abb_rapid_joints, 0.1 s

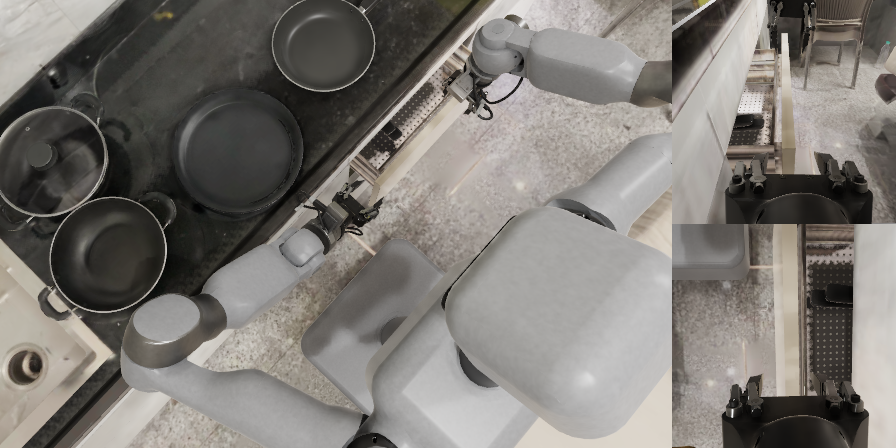R joints -131 7 76 106 -5 -11 -63, 307 -481 282, 6 0 -100, 100 0 6, 58. L joints 153 74 -74 -103 -76 -8 -4, 313 -187 276, -1 -80 -60, -100 1 0, 57. Camera 171 96 1491, 12 -13 -98, -74 -67 0
T_ROB_R: MoveAbsJ [-130.6,6.9,75.8,106.1,-5.4,-10.7,-63.3], vmax, fine, tool0;
T_ROB_R: g_MoveTo 58.2;
T_ROB_L: MoveAbsJ [153.0,74.2,-74.5,-103.1,-76.0,-7.7,-3.5], vmax, fine, tool0;
T_ROB_L: g_MoveTo 56.8;

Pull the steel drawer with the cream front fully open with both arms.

T_ROB_R: MoveAbsJ [-130.2,3.8,75.6,104.2,-3.3,-10.8,-64.7], vmax, fine, tool0;
T_ROB_R: g_MoveTo 57.8;
T_ROB_L: g_MoveTo 56.2;
